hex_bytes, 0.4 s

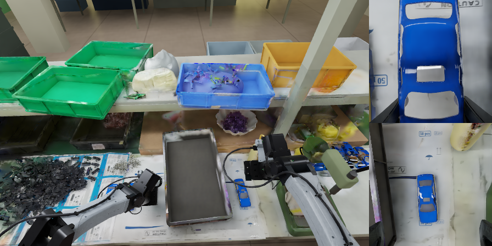R 259 663 389, -4 88 47, 100 3 3, 85. L -178 822 368, 2 90 43, 100 -2 1, 52. Camera 890, -2 71 70, 100 3 0

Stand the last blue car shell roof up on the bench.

7F87FB80C7FE8017EE21C77880091A8067EE7FAE40
